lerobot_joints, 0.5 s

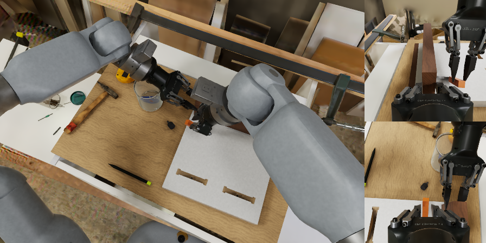R joints -98 -85 78 87 97 -29 -55, 423 106 473, 3 38 -92, 99 11 7, 22. L joints 102 45 -52 -89 -95 -1 63, 488 114 458, 5 -82 -58, -100 -7 1, 28. Camera 167 18 1161, 34 15 -93, 42 -91 0
{"right_j1.pos": -98.3, "right_j2.pos": -84.6, "right_j3.pos": 77.7, "right_j4.pos": 86.7, "right_j5.pos": 96.9, "right_j6.pos": -28.6, "right_j7.pos": -54.9, "right_grip.pos": 22, "left_j1.pos": 102.0, "left_j2.pos": 44.8, "left_j3.pos": -51.9, "left_j4.pos": -89.2, "left_j5.pos": -94.8, "left_j6.pos": -0.5, "left_j7.pos": 63.4, "left_grip.pos": 27}

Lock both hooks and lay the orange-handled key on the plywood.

{"right_j1.pos": -97.6, "right_j2.pos": -84.0, "right_j3.pos": 78.6, "right_j4.pos": 90.6, "right_j5.pos": 98.3, "right_j6.pos": -28.3, "right_j7.pos": -49.1, "right_grip.pos": 18, "left_j1.pos": 102.0, "left_j2.pos": 44.8, "left_j3.pos": -51.9, "left_j4.pos": -89.2, "left_j5.pos": -94.8, "left_j6.pos": -0.5, "left_j7.pos": 63.4, "left_grip.pos": 0}
